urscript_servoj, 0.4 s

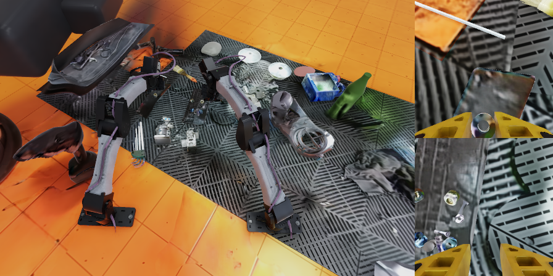R joints 27 147 146 -66 10 25, 528 -66 95, 42 2 -91, 1 -100 -2, 23. L joints -10 149 131 -29 -8 -8, 652 219 51, 68 2 -73, 2 -100 0, 17. Camera -173 -49 848, 54 0 -84, 3 -100 2
servoj([0.4770, 2.5680, 2.5547, -1.1539, 0.1732, 0.4397]) # right
rq_move(192) # right
servoj([-0.1719, 2.6066, 2.2864, -0.5145, -0.1349, -0.1441]) # left
rq_move(209) # left

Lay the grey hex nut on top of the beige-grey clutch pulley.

servoj([0.5280, 2.6618, 2.5913, -1.0695, 0.2215, 0.4468]) # right
rq_move(194) # right
rq_move(227) # left
